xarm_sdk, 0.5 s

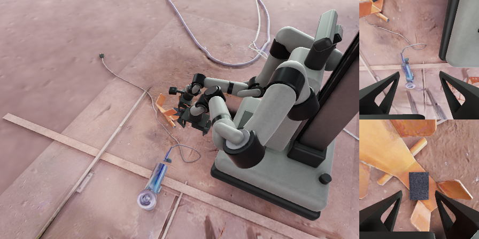R 506 -95 66, 36 11 -93, 27 -96 -1, 74. L 316 176 285, 3 0 -100, -100 1 -3, 89. Camera 100 756 1145, 27 -55 -79, -90 -44 0
right.set_servo_cartesian([506.3, -95.4, 66.4, -179.6, -21.9, 15.3])
right.set_gripper_position(699)
left.set_servo_cartesian([315.7, 176.2, 285.1, -178.4, -0.1, -90.3])
left.set_gripper_position(845)

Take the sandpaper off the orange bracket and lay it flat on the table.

right.set_servo_cartesian([510.5, -93.8, 53.4, -179.7, -21.7, 15.5])
right.set_gripper_position(705)
left.set_servo_cartesian([316.6, 174.2, 286.1, -178.4, -0.1, -90.3])
